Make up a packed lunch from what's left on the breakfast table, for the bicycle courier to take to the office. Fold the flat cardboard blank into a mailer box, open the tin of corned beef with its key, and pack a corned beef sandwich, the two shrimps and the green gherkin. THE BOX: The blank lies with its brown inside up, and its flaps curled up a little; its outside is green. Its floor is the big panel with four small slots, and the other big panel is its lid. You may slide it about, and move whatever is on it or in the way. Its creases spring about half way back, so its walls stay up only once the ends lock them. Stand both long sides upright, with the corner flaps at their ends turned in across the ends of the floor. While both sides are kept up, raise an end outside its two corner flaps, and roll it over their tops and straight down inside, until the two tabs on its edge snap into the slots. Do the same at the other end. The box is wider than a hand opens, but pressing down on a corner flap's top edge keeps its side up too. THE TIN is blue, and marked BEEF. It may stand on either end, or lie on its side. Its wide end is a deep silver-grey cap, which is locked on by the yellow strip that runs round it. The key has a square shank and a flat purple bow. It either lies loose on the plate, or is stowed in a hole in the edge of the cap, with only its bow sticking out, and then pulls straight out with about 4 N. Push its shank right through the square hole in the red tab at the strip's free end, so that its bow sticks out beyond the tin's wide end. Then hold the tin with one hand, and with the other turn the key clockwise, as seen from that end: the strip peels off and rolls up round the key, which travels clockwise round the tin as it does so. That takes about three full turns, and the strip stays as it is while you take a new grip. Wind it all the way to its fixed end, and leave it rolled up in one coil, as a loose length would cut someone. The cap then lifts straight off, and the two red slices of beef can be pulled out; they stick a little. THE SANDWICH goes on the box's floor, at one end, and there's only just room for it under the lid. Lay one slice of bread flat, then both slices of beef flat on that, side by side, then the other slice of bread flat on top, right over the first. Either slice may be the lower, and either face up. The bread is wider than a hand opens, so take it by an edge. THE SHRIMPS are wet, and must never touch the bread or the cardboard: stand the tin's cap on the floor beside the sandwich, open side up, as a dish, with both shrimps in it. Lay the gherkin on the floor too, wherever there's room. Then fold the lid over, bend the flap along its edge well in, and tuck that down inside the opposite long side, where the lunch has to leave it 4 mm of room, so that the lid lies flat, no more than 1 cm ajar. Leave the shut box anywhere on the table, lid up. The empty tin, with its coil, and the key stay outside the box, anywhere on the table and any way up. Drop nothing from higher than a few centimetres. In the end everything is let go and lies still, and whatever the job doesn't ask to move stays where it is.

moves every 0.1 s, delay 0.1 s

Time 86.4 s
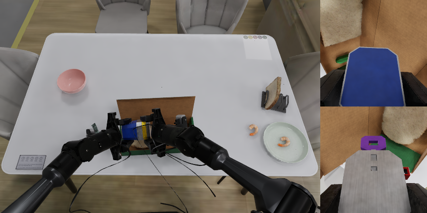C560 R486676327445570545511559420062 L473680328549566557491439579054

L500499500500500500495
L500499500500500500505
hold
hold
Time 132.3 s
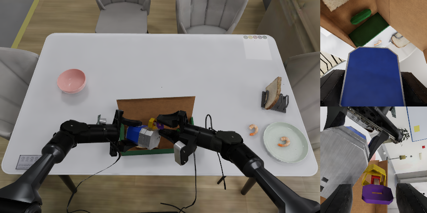C560 R499663325411526538484406529044 L480679325583551524516437576053

R499499499561483472500
R500499499560483473500
R500499499560483473500
R499499499560483473500
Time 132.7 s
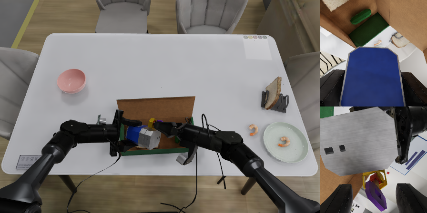C560 R499662325412528538457420458044 L480679325583551524516437576053

R499500500540489482500
R500500500521495491500
R500500500506499497460
R500500500501500499460
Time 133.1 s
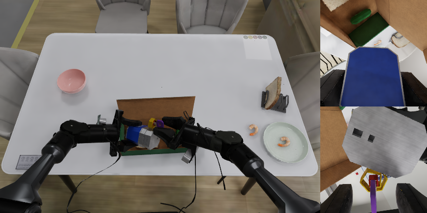C560 R498662325412529538453455424036 L480679325583551524516437576053

R500500500500501500472
R500500500500501500492
hold
hold
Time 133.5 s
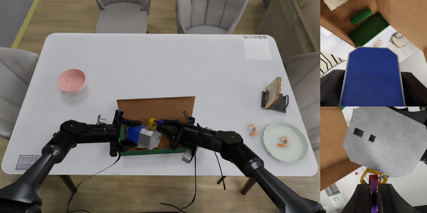C560 R498662325412529538453455424005 L480679325583551524516438576053

hold
R502504502482506508497
R504507503465510516497
R505508505452514523497
R505508507447514525497
R506509507445515526497
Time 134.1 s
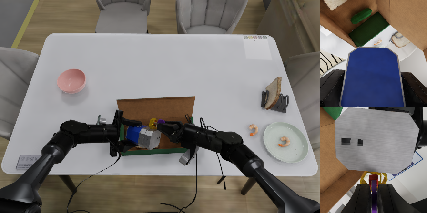C560 R499664325412528539455426451005 L480679325583550523516438576053

R505509506444514527497
R505509505444514527497
R505510504444514527497
R505510504444515527497
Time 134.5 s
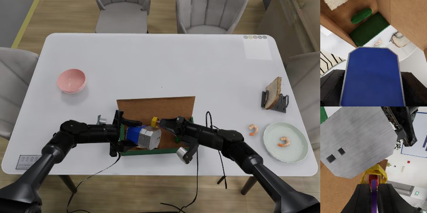C560 R501666328412527539475404511005 L480679325583551523517438576053

R505510505444515528497
R505510504444515528497
R505510503444514528497
R504510500444514528497
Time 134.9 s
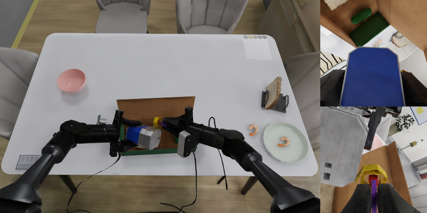C560 R503669330412526540508425566005 L480679325583551523517438576053

R503511498444514529497
R502511495444514529497
R501511494444514529497
R500510493444513529497
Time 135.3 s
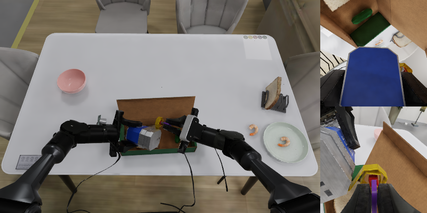C560 R504673330413526542539482590005 L480679324583551523518437576053

R499509493444513529497
R499508493445513529497
R500508493445513529497
R500504495463508521497
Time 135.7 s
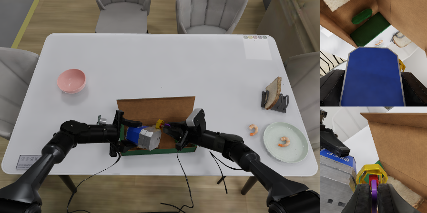C560 R505677329414527543551547572005 L480679324583551523518437576053

R500500496480504512497
R499498496494500506497
R499497496498499504497
R499497496499498503497
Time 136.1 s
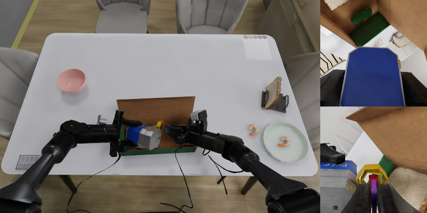C560 R505678329414527543549568554005 L481679324583551523517438576053

R498497496499498503497
R498497496499498503497
R498498496
R498498497
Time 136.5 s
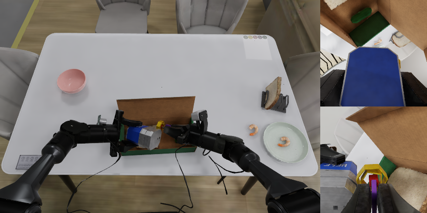C560 R505678329414527543548570553005 L481679324583550523517438576053

R498498497
R498498497
R498498498
R498498498
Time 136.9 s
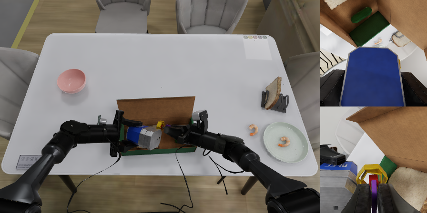C560 R505678329414526543547570553005 L481679324583550523517438576053

R498498498501499500540
R499498498501499500540
R500500500501500499529
R501502502500501498509 L501500498
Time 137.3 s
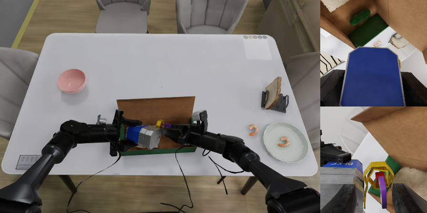C560 R505677328412524541545571554040 L480679325583551525516437576053

R501502502 L501500498
R502502502 L501500498
R502502502 L501500498
R501501502521495490500 L502500498
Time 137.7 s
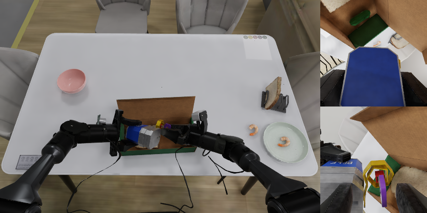C560 R505677328412525541546571553044 L480679325583551525516437576053

R501500502540490481500 L501500498
R501500501555486474500
R500500501560484472500
R500500501561483472500
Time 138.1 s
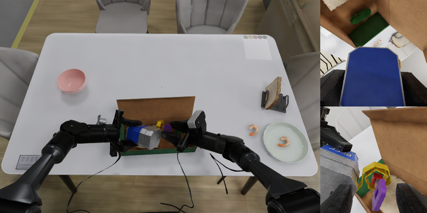C560 R505678328412525541548533582044 L481679325583551524516437576053

R500499501561484472500
R500499501561484472500
R500500501560484472500
R500500501560484472500
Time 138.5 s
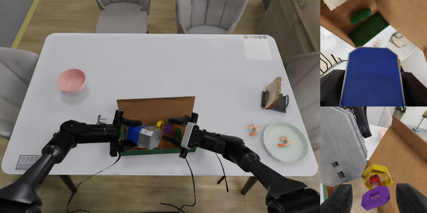C560 R505678328412525540527458587044 L481679325583550524516437576053

R500499501560484472500
R500500500560484472500
R500500500560484472500
R500500500559484473500
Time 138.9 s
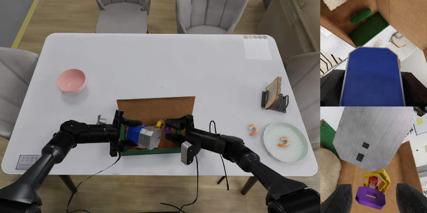C560 R505678328411526538491409539044 L481679325583550524516437576053

R501500501559484473500
R501501501559484473500
R500501500559484472500
R500501500540489482500
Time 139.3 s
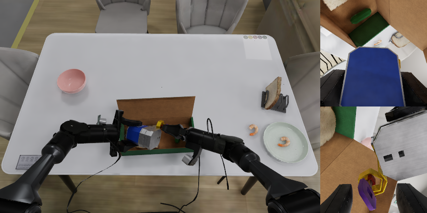C560 R505677328412527538460413470044 L481679325583550524516437576053

R500501500520495491500
R500501500506499497460
R500501500501500500460
R501501501499500500472
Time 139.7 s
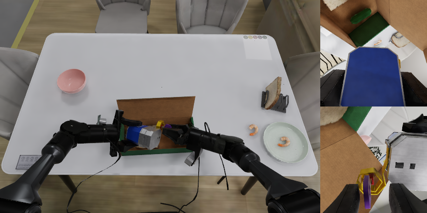C560 R505678328412528538454430445019 L481679325583550524516437576053

R500500500499500501492
hold
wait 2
R499502498483504509497
R499505496466509517497
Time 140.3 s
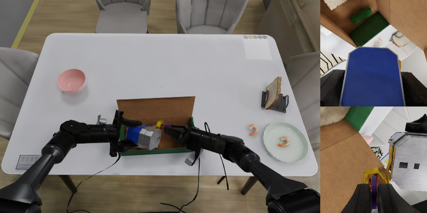C560 R505678328412529539453429447004 L481679324583550523517437576053

R499506494454512523497
R498507493450513525497
R497505492449514525497 L500501502
R496504492449514525497 L499501502
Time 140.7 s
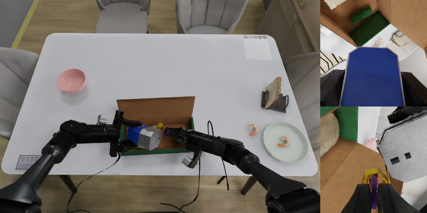C560 R505680327412527538468406493005 L481679324583550523517437576053

R496504492449514525497 L499501502
R496503492449514525497
R497503492449514525497
R498504493449514524497
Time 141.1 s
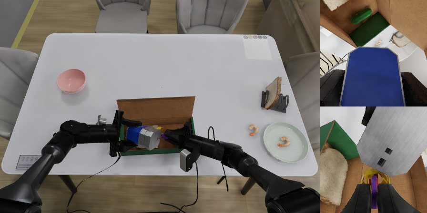C560 R504682324411526538497414551005 L480679324583551523517437576053

R499506494449514524497
R500507495449514524497
R500507495449515524497
R500509495448515524497
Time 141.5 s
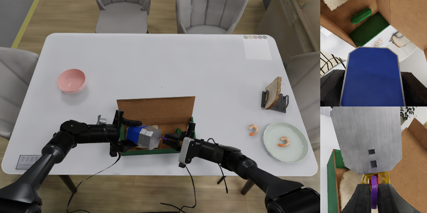C560 R504683322411524539526457586005 L481679325583550523517437576053

R500510494448514524497
R499509493448514524497
R498507492449514524497
R497506491449513524497
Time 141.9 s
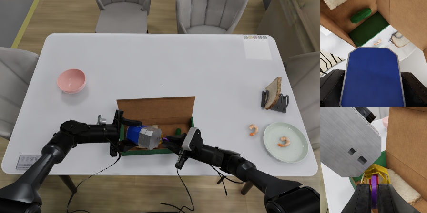C560 R504686320412524541546519587005 L481679325583550524516438577053

R497504494466509516497
R498503496482504508497
R499502498494501502497
R499502498
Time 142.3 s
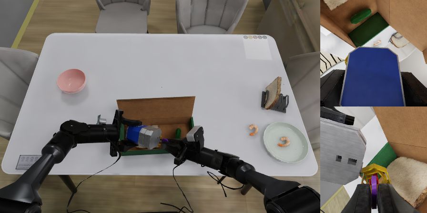C560 R503687318413525543549555568004 L481679325583550524515438577053

R499502498
R499502498
R499502498
R499502498
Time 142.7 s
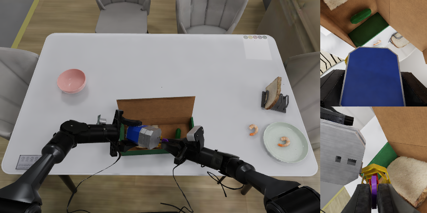C560 R503687318413525543549557567004 L481679325583550524515438577053

R499502498
R499502498
R499501498
R499501498
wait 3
R500500499500499500527
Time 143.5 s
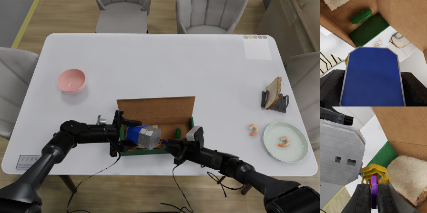C560 R503687318413525542549557566004 L480679325583551524516438577053

R500500499501499500527
R500499500501499500518
R501499502 L501499500497499498490
R501498502 L501499499497499498490
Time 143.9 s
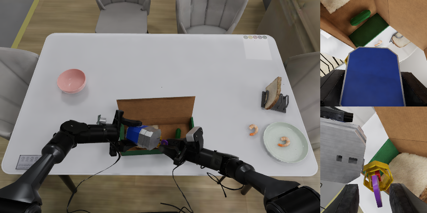C560 R503687317413526541548559565030 L480679325583551524518436574053

R501498502
R501498502 L501498499
R519494494 L501499499
R537489487500502500500 L501499499
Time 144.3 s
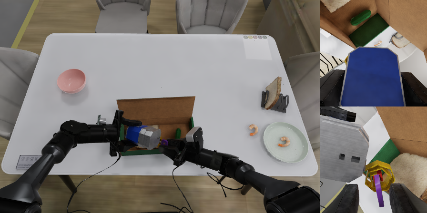C560 R503687317412525541548557567030 L480679325583551524517437576053

R529481495512503492505 L502501501499498499490
R512477508523504485505 L503503503498495500490
R503472521531507478508 L503505505497493501490
R502469529534510475506 L503507506496493501490
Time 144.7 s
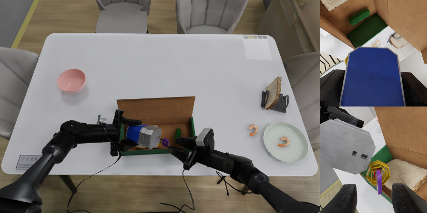C560 R510680316415526546553540575036 L481679326583550525514438577053

R505463532533513474510 L503507505497493501490
R507460532532514473507 L503507505497493501490
R509459530528514469511 L503508506497493502490
R510460527524514466509 L503508506497492502490
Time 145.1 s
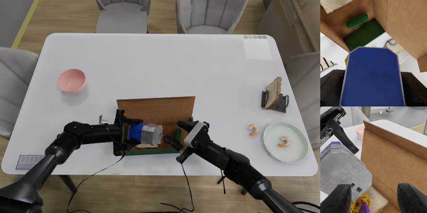C560 R509667324427526563563490577049 L482681327581551529508441580053

R510468522517513466513 L502509506497492502490
R509482513508508472510 L501507504498494502490
R508487509504506468505 L501507504498494502490
R500497501497500462508 L501506504498494502490
